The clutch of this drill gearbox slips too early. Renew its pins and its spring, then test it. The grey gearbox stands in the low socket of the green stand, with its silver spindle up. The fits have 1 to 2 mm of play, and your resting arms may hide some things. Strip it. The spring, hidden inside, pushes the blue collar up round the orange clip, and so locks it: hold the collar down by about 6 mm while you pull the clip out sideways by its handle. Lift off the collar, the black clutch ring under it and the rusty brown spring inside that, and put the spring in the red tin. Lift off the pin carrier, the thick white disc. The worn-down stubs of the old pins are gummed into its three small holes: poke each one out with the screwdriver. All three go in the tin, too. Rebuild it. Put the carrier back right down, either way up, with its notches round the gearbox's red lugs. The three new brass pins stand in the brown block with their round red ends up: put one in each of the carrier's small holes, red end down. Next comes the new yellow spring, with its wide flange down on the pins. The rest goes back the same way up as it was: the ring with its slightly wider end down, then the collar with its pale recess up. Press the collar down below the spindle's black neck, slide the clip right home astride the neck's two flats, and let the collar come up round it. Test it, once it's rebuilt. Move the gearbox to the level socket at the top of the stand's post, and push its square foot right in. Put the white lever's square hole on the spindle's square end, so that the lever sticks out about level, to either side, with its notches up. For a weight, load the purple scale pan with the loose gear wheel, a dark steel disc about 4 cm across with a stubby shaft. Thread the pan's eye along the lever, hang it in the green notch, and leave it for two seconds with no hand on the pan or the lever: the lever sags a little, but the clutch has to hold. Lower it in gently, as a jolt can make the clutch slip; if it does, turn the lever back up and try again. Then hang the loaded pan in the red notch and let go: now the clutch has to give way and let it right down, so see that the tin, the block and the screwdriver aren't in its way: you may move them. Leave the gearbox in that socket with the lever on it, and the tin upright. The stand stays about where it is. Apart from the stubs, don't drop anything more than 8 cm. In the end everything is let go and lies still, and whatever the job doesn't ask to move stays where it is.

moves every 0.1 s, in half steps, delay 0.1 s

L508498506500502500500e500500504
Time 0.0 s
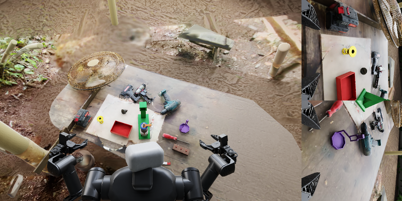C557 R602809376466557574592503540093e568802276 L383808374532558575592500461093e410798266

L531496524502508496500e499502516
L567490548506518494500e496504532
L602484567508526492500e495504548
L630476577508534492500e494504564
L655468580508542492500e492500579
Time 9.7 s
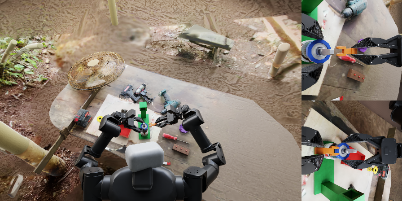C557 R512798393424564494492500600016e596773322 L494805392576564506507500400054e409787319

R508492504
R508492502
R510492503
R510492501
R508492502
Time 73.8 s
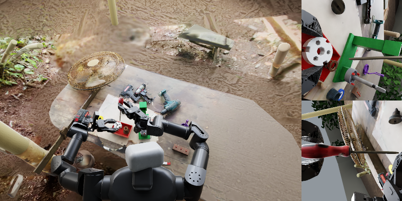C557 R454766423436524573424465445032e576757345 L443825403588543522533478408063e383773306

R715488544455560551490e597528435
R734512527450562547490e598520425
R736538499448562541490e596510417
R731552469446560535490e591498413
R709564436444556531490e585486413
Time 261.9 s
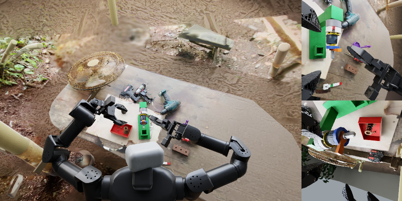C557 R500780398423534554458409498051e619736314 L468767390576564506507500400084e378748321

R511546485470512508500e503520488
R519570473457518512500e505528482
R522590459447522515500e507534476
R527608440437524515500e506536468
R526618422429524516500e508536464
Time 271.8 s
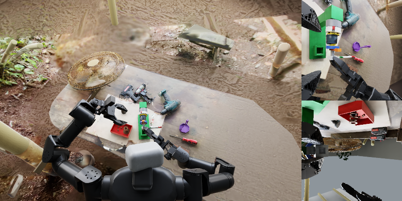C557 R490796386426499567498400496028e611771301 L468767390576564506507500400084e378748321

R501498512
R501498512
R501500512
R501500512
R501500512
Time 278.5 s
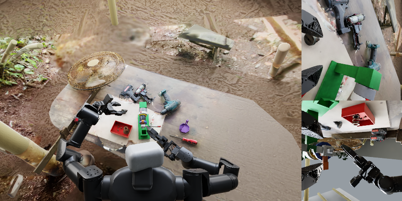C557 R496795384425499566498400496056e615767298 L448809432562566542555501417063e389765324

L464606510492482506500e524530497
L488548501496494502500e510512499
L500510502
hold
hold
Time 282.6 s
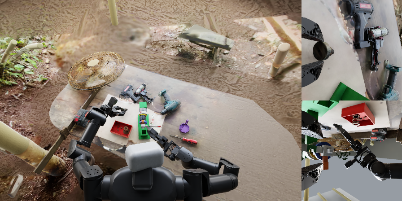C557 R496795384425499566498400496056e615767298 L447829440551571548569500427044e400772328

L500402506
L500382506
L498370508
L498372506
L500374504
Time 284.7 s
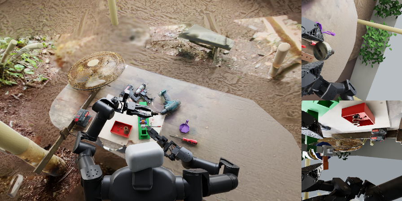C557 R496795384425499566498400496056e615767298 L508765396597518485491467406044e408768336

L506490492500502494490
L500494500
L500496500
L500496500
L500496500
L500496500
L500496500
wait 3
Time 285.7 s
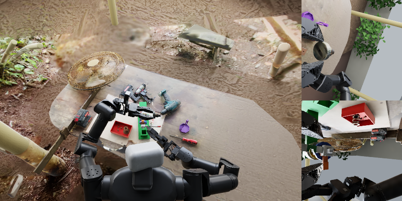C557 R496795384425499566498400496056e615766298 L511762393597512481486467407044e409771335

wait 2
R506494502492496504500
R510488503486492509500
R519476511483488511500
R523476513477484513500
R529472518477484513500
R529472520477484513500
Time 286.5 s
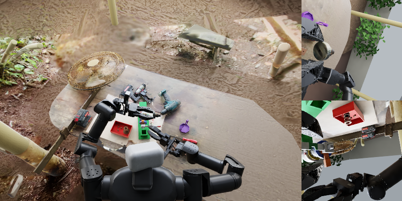C557 R498792384418502557508401515056e618760299 L511762393597512481486467407044e409771335

R529474520477484513500
R529474520477484513500
R529476518475484513500
R529476518475484513500
R527476519475484515500
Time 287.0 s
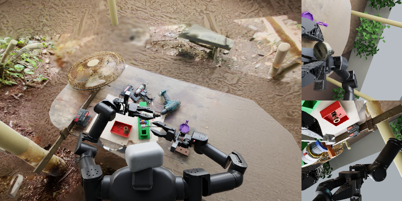C557 R505786386409503541516410540056e619756303 L511762393597512481486467407044e409771335

R525476519475484515500
R525480517475484513500
R523480515475484513500
R523480513475484515500
R523480513475484515500
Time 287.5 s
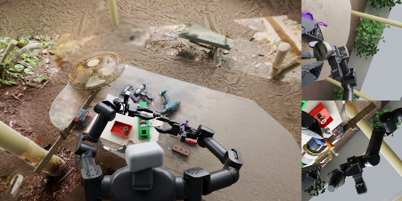C557 R511779388403497526519425563056e615758309 L511762393597512481486467407044e409771335

R523482513475484513500
R523480511473482516500
R521478511473482516500
R521480511475484513500
R521478509475482515500
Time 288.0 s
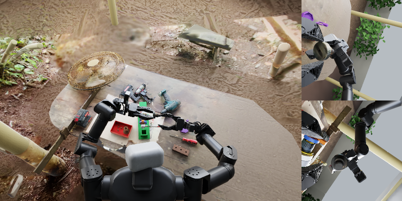C557 R517773390401488512517446582056e611761315 L511762393597512481486467407044e409771335

R521480509473482516500
R519480509473482516500
R521476509475482515500
R521476509475482515500
R521472511475484515500
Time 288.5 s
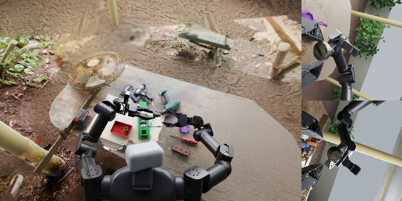C557 R522768392403475500507470595056e607762319 L511762393597512481486467407044e409771335

R492470508481488511500
R464468504488492507500
R470476500494494504500
R488490499
hold
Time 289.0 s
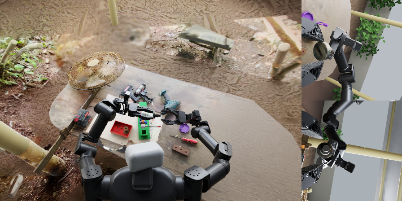C557 R520762393405468496501484599056e606762321 L511762393597512481486467407044e409771335

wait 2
R494498498500500506500
R488496499500498508500
R486498499500498508500
R490496501500500508500
R490498501500500508500
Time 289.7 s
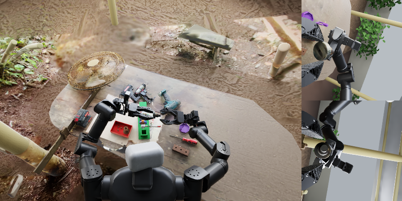C557 R517761393407464494501483599056e603764322 L511762393597512481486467407044e409771335

R492500500500498508500
R494500500
R494500500500500504500
R494498500500500506500
R492498500500500506500
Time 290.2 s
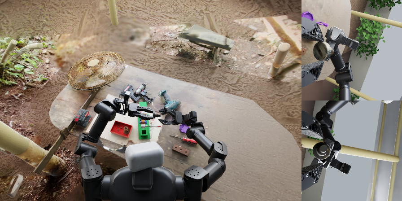C557 R515761393409459493500483599056e601767323 L511762393597512481486467407044e409771335

R492498500500500506500
R494498500500500506500
R492500500500500506500
R492498500500500506500
R492498500500500506500
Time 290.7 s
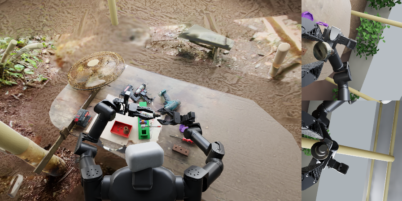C557 R513760393411454493501483599056e598769324 L511762393597512481486467407044e409771335

R494498500500500506500
R498500500500500504460
R500500500500500502460
R502500502500500500460
R500500500500500500461
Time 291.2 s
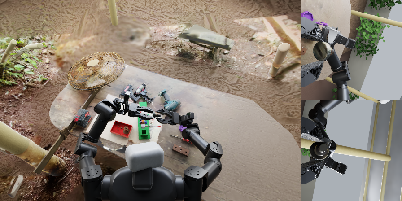C557 R512760393413451493501483599040e596771324 L511762392597512481486467407044e409771335

R500500500500500500461
R500500500500500500461
hold
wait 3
L500500500500500500516
L500500500500500500516
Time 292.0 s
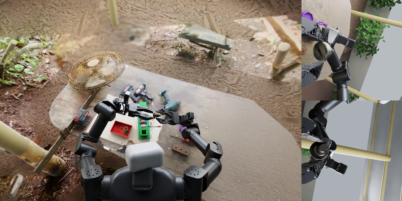C557 R512760393413451493501483599040e596771324 L511762392597512481486467407044e409771335

L500500500500500500514
L500502500500500500506
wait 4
L496502500
L492500500
L490500501
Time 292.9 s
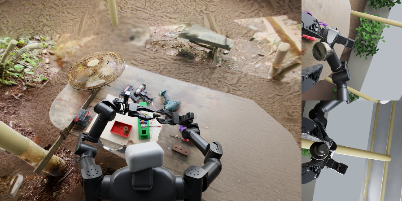C557 R512760393413451493501483599040e596771324 L510762393597512481486467407058e409771335

L488500503
L488500503
L488500503
L488498503
L488498503
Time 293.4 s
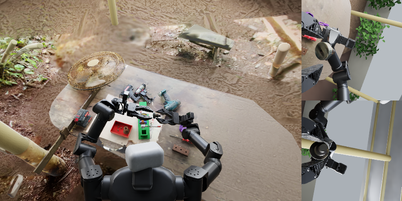C557 R512760393413451493501483599040e596771324 L508762393597512481486467407058e408771334

L488498503
L488498503
L490498503
L494498502
L496498502
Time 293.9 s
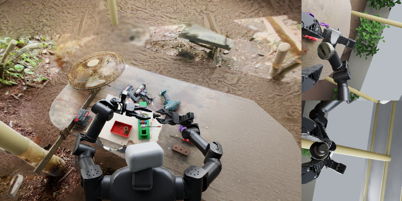C557 R512760393413451493501483599040e596771324 L506762393597512481486467407058e406770334

L496498502
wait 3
L482512507508500508500e488492499
L443550517527500523500e459480490
L397590520544504542500e431468476
L360616510549510555500e416460465
L358608496543514556500e424460462
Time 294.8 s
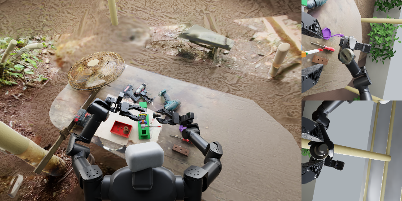C557 R512760393413451493501483599040e596771324 L491774397592535485488487401058e398766331

L395576490526512541500e448470471
L455532490509506518500e477486487
L492508496
hold
hold
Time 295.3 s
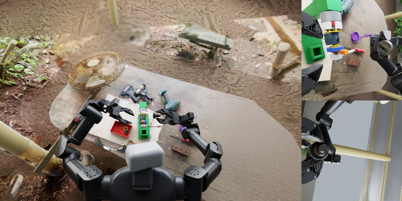C557 R512760393413451493501483599040e597770324 L474786396581557487484500401058e389761327

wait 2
R532478508
R567456514
R585442519
R581442518
R547466509
R516488503
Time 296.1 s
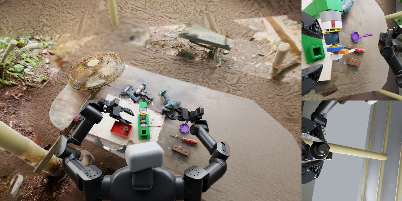C557 R527750396413451493501483599040e602765323 L474786396581557487484500401058e389761327

hold
R498504498
R498504498
R498504498
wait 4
R502504500500500498490e502498498
R504514496497498490490e510496493
R510530493497498476490e519490485
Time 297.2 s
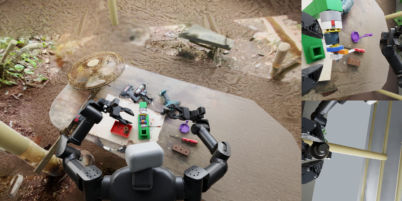C557 R528750396412453492500484599040e604764322 L474786396581557487484500401058e389761327

R522542493496500466490e529484476
R534556494494502458490e534478470
R546572497491506450490e538474464
R564586502489510443490e540470460
R587594507487514437490e540464458
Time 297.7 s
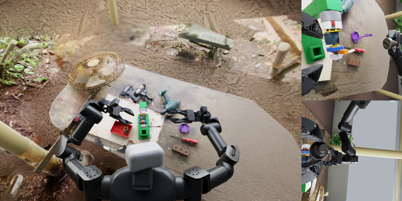C557 R535767394401489495496492600040e611759315 L474786396581557487484500401058e389761327

R609594514486520435490e540460458
R629588517486524435490e536458458
R645576516488528435490e532456460
R653560518491530438490e528458462
R651540514493528446490e522460469
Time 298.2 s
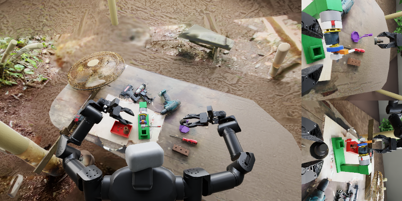C557 R566792397413548511515504599040e620749305 L474786396581557487484500401058e389761327

R633522511494524456490e517466475
R605510508496520468490e511474481
R562500507499512482490e507484488
R524496503500504492490e504494494
R504496502
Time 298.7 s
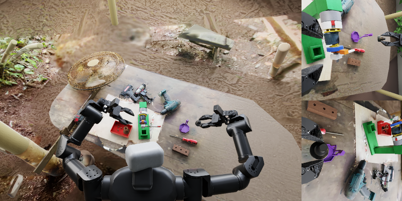C557 R592798399434572521532502595040e624743300 L474786396581557487484500401058e389761327

R500496502
hold
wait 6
R489546515498504496490e493520510
R458646542493508484490e468564542
R421718552491508476490e443598565
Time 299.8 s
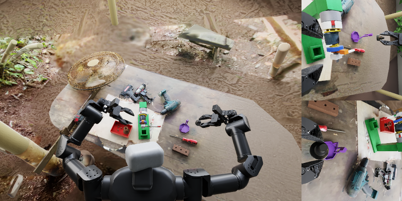C557 R592805402438575523535500594040e622745302 L474786396581557487484500401058e389761327

R414682535493502480490e445584555
R453580513498498492490e471538526
R492516504
R506498504
hold
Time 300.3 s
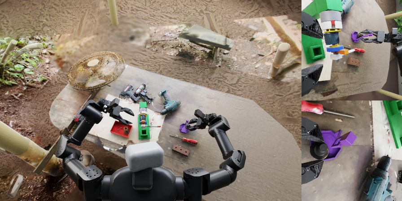C557 R580832408446582521536500593040e614758311 L474786396581557487484500401058e389761327

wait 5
R492500496
R486502495
R480502495
R482504495
R482502495
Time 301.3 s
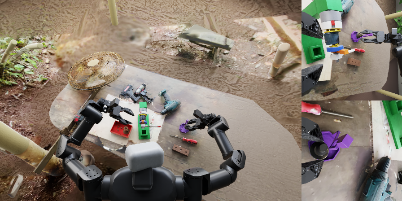C557 R578833408447582521537500593040e614758310 L474786396581557487484500401058e389761327

R484502495
R486502495
R488502495
R488502497
R488502497
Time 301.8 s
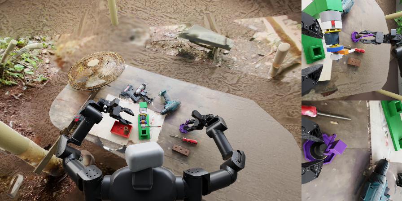C557 R575833407447582521537500593040e615759310 L474786396581557487484500401058e389761327

R490500497
R492504498
R498508500
R498510500
R498512498
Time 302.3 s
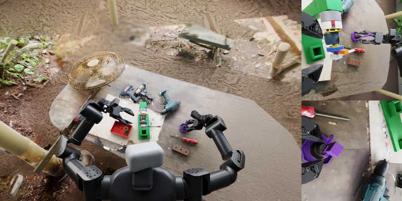C557 R573834407446582521536500593040e614759310 L474786396581557487484500401058e389761327

R498512498
R498512500
R498512500
R498510500
R498506498
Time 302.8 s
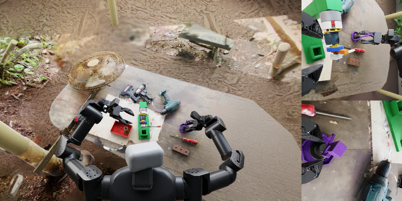C557 R573836406446582521536500593040e614760310 L474786396581557487484500401058e389761327

R498504498
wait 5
R498502500498500500515
R498502500498500500515
R498502500500500500514
R502500500500502498506
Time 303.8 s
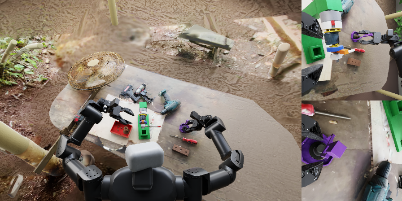C557 R573836407446582521536500593050e614760310 L474786396581557487484500401058e389761327

hold
hold
hold
hold
R512476495
R522452493
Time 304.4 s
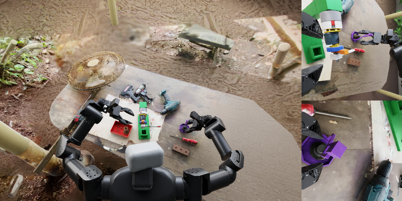C557 R573836406447582521537500593054e614759310 L474786396581557487484500401058e389761327

R530438492
R526438493
R522446493502498500483
R518454495502498500483
R526456493500500502486
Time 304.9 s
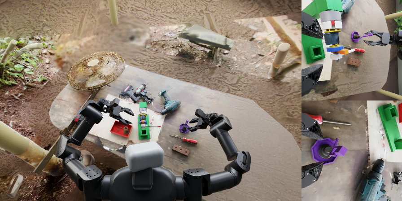C557 R579823404447582521537500593046e619752306 L474786396581557487484500401058e389761327

R535452488500502502495
R522458493506516506500
R500466498511528511500
R487476491511530513500
R487478491511530513500
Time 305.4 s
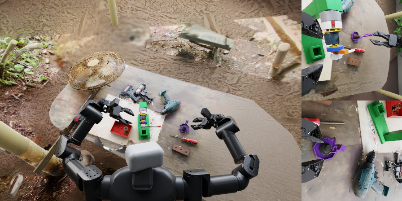C557 R583812403445577533550498587037e624744298 L474786396581557487484500401058e389761327

R485480491511530513500
R485482491509532514500
R485482491509532514500
R485484489509530516500
R485488487509530516500
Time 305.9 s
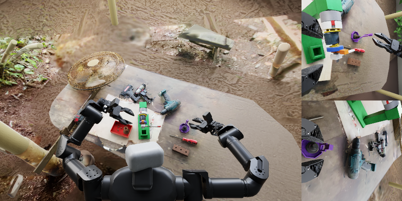C557 R579804404449564558574497568037e627728289 L474786396581557487484500401058e389761327

R487488487509532514500
R489496489502518508500
R495506488
hold
hold
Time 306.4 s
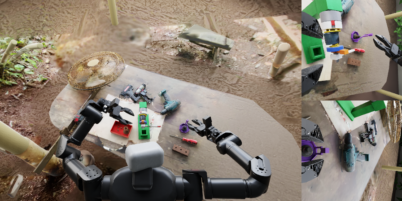C557 R577802402455557569584500554037e627720286 L474786396581557487484500401058e389761327

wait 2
R496504504
R494506508
R495506510
R497504512
R497506510
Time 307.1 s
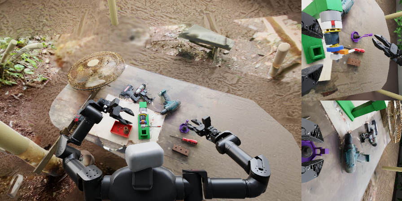C557 R576804403455557568584501554037e627722287 L474786396581557487484500401058e389761327

R497504510
R498504508
R498502508
R499504510
R499504510
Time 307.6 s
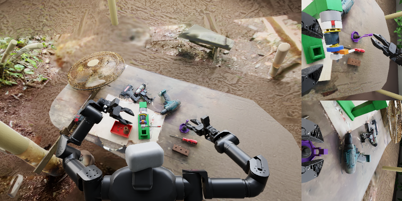C557 R575805404455557568584501554037e627725288 L474786396581557487484500401058e389761327

R499502510
R499502510
R497502510
R497502510
R499500510
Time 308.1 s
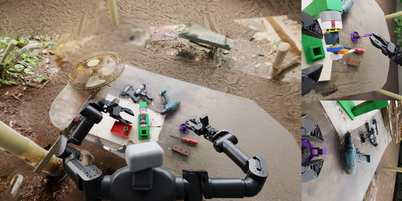C557 R574807406455558568584501554037e627728288 L474786396581557487484500401058e389761327

R500498506502500500463
R502498504502500500463
R502498504502500500473
R504502502502500498487
R502500502500500498487
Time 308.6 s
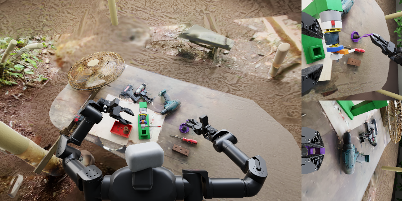C557 R573806407455557569584500555014e627729289 L474786396581557487484500401058e389761327

R502500500500500500487
hold
hold
hold
hold
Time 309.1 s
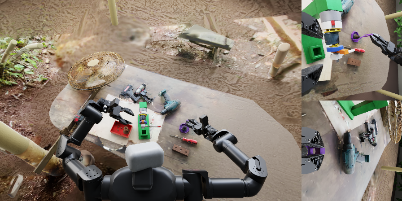C557 R573807407455557569584500555014e627729288 L474786396581557487484500401058e389761327

R502486502
R502470502
R498458502
R494452504
R496468504
R496484504
